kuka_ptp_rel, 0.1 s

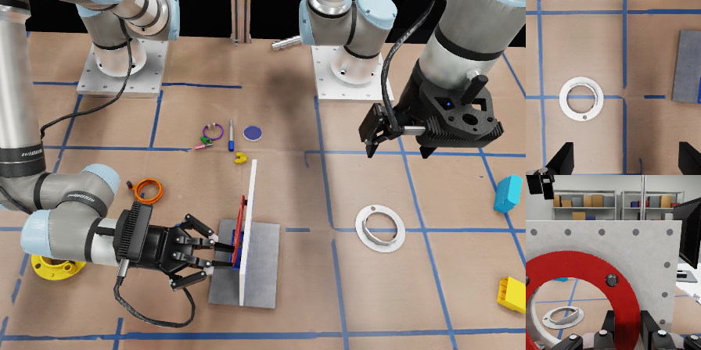R joints 87 -47 94 -159 -7 -69, 684 -13 222, 10 99 -11, 99 -10 0, 24. L joints -88 -94 -86 -85 90 2, 549 264 354, 7 0 -100, 0 -100 0, 88. Camera 850 11 814, -49 6 -87, 2 100 6

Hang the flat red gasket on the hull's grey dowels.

R: PTP_REL {A1 0.06, A2 0.94, A3 -0.40, A4 -3.42, A5 0.46, A6 2.93}
R: GRIP(0.0)
